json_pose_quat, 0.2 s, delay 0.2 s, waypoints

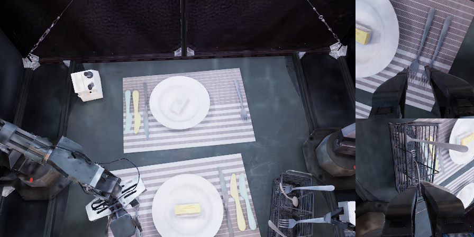R -206 -316 207, 8 48 -87, 18 86 48, 2. L -153 170 112, -21 -22 -95, -45 89 -11, 23. Camera -275 29 933, 43 0 -90, -3 -100 -2
{"right": {"position": [-0.206, -0.316, 0.207], "rotation": [0.014, 0.098, 0.963, 0.250], "gripper": 0.002}, "left": {"position": [-0.153, 0.170, 0.112], "rotation": [0.131, 0.223, -0.962, 0.086], "gripper": 0.023}}

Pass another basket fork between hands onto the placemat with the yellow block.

{"right": {"position": [-0.209, -0.347, 0.280], "rotation": [0.007, 0.095, 0.959, 0.267], "gripper": 0.000}, "left": {"position": [-0.091, 0.110, 0.194], "rotation": [0.187, 0.442, -0.851, 0.214], "gripper": 0.027}}
